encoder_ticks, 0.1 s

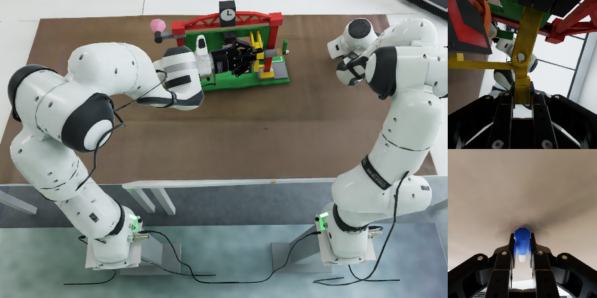R joints -3 25 -9 -119 -44 170 -116, 679 -519 16, 43 -26 -87, 52 85 0, 18. L joints -49 6 9 -127 -130 125 39, 478 -106 262, 25 -97 -4, 27 3 96, 21. Camera -249 16 1089, 42 0 -91, -2 -100 -1
2010,2338,1949,695,1553,3985,723,18,1488,2111,2150,599,573,3473,2496,21

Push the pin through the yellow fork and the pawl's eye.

2011,2333,1949,693,1553,3979,725,0,1487,2111,2150,599,573,3473,2496,0
